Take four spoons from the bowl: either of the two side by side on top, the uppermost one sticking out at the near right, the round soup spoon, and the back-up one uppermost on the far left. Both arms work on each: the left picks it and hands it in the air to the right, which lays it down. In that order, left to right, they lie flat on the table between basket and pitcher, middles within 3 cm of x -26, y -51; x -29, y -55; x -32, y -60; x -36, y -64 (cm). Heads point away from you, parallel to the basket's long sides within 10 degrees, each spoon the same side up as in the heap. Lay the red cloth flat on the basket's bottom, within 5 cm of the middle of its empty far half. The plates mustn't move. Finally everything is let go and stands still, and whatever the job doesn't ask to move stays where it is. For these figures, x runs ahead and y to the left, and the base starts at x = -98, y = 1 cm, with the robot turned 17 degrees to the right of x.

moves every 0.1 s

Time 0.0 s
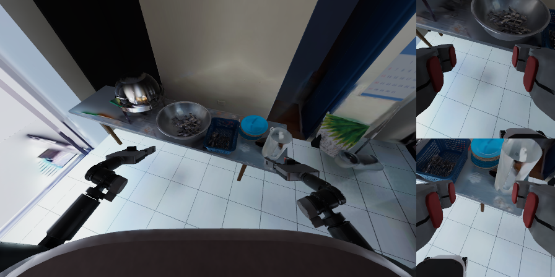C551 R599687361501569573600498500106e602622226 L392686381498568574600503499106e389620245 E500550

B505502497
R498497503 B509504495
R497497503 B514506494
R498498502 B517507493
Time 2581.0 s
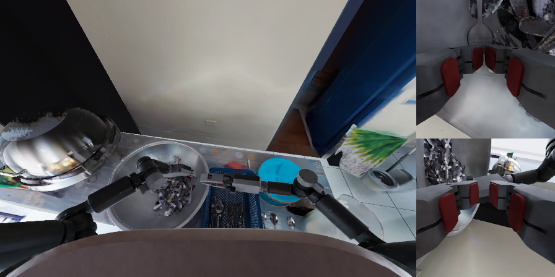C550 R492666321404519520479403491025e610622249 L473715348535589528406534508014e405615268 E500550

R501500500500500500505
hold
hold
hold
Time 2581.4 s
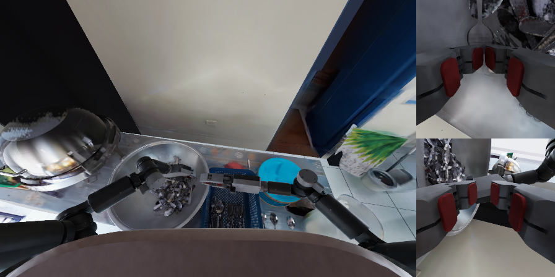C550 R492666321404519520479403491030e610622249 L473715348535589528406534508014e405615268 E500550

hold
hold
hold
R500501501500500500506
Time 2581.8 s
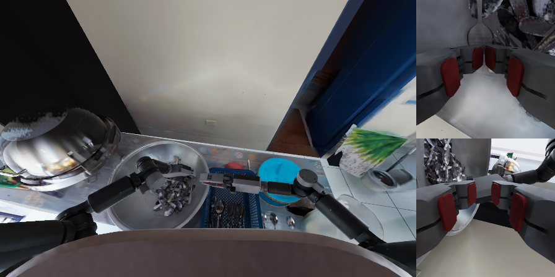C550 R492666321404519520479403491031e610622249 L473715348535589528406534508014e405615268 E500550

hold
hold
R500500500500500500507
hold
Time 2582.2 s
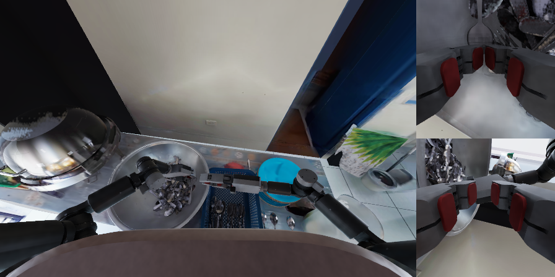C550 R492666321404519520479403491028e610622250 L473715348535589528406534508014e405615268 E500550

hold
R500500500500500500505
hold
hold
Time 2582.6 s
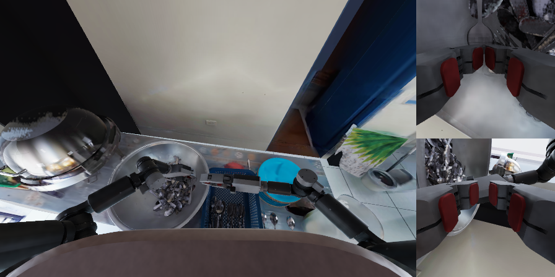C550 R492666321404519520479403491028e610622250 L473715348535589528406534508014e405615268 E500550

R501500500500501500506
hold
hold
hold
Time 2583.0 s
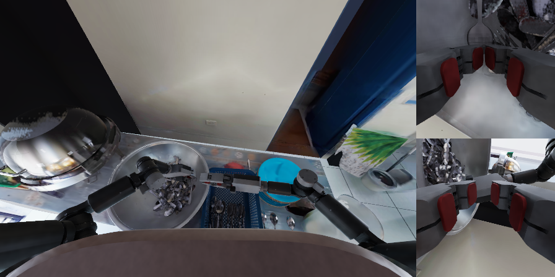C550 R492665322404518520479403491032e610622249 L473715348535589528406534508014e405615268 E500550

hold
hold
hold
hold
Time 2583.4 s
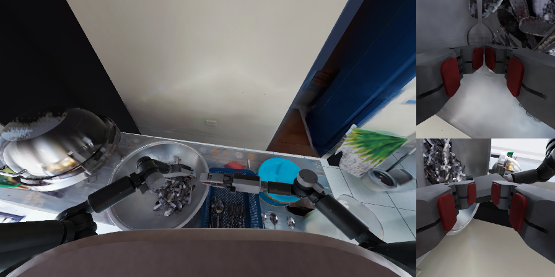C550 R492665322404518520479403491031e610622249 L473715348535589528406534508014e405615268 E500550

hold
hold
R500500500500500500506
hold
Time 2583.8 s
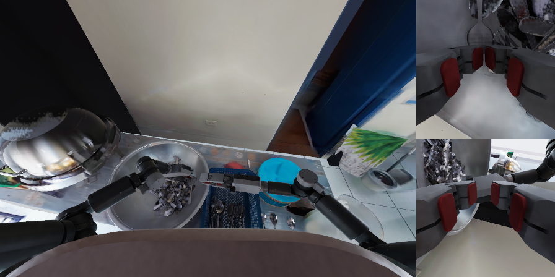C550 R492666322404519520479403491028e610622249 L473715348535589528406534508014e405615268 E500550

hold
R500501500500500500505
hold
hold
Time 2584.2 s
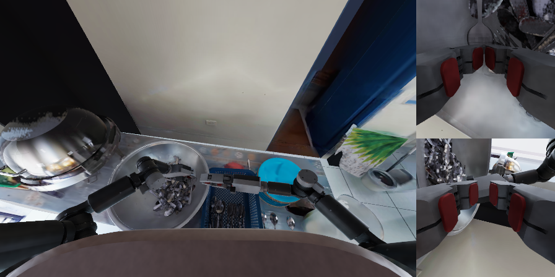C550 R492666321404519520479403491026e610622249 L473715348535589528406534508014e405615268 E500550

hold
R501500500500500500505
L499497499
L498495498
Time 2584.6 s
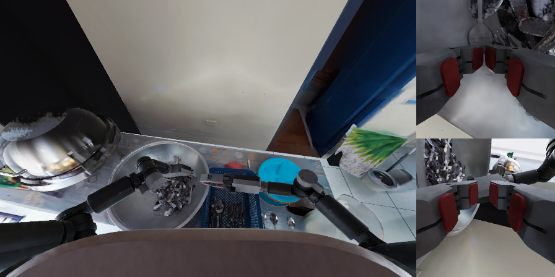C550 R492666321404519520479403491029e610622249 L473714347535589528406534508014e404615268 E500550

R500500500500500500506 L497491497500500500508
L496489497500500500508
L497492494499501500540
R500500500500500500506 L498495490498502500540
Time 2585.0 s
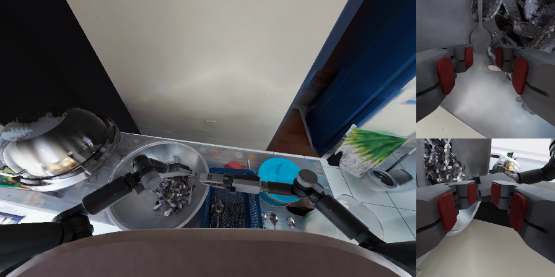C550 R492666321404519520479403491032e610622249 L471711346535590527406534508047e402616267 E500550

L499496490498502500515
L498497491
R501500500500500500506 L498497493498501500500
L499497493
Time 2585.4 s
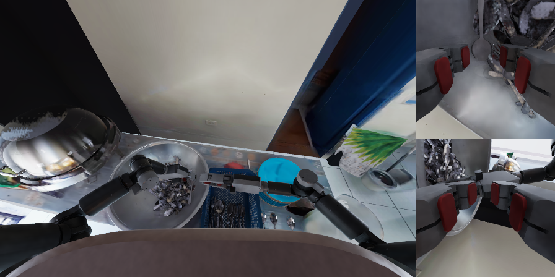C550 R492666321404519520479403491031e610622249 L471710341536591523407534509061e401617266 E500550

L499497494499501500500
R500500500500500500506 L499497495499501500506
L500498495499501499500
L500498495499501500500
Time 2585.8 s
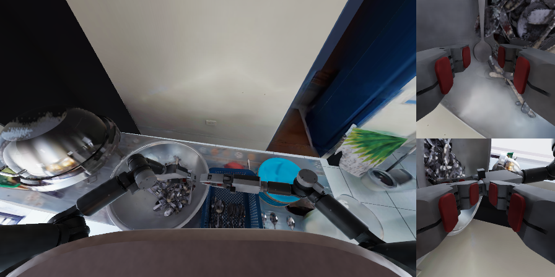C550 R492666321404519520479403491028e610622249 L470708338536591521407535510060e400617266 E500550

R500501500500500500506 L499499497499501500506
L500499498
L499499497
L500498497499501500507
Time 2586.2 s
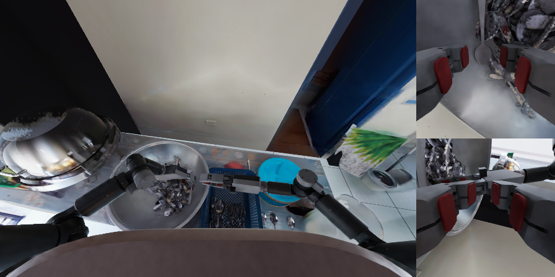C550 R492666321404519520479403491033e610622249 L470708337537591520407535511062e399617266 E500550

L500499497
L500499498
L499499498499500500507
L499499498
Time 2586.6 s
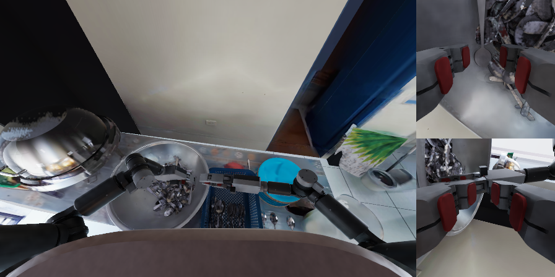C550 R492666321404519520479403491030e610622249 L470708335537591518407535511058e399617266 E500550

L500499498
L500499498500501500508
L500500498
L500500498
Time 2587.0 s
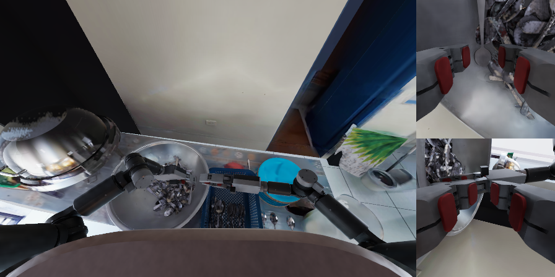C550 R492666321404519520479403491027e610622249 L470707335537591518407535511060e398617266 E500550

L500499498499500500505
R500500500500500500506 L500499498
L500499498
L500500498499501500506
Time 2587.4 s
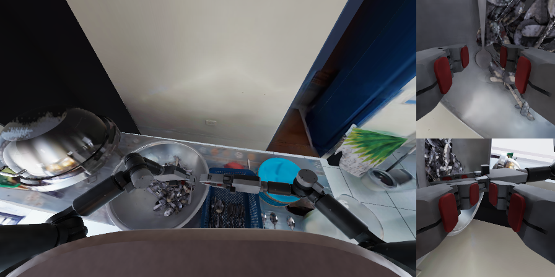C550 R492666321404519520479403491024e610622250 L470707334537591517407535511063e398617266 E500550

R501500500500500500505 L500500499
hold
L500500500500500500508
hold
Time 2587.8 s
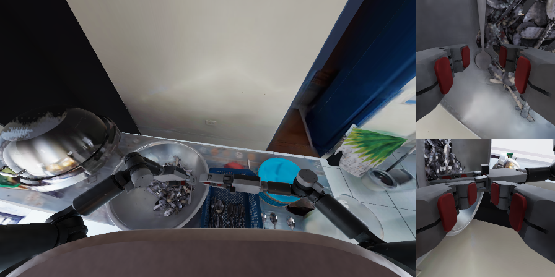C550 R492666321404519520479403491031e610622250 L469707333537591516407536512060e398616266 E500550

hold
L500500500500500500507
L500500500
hold
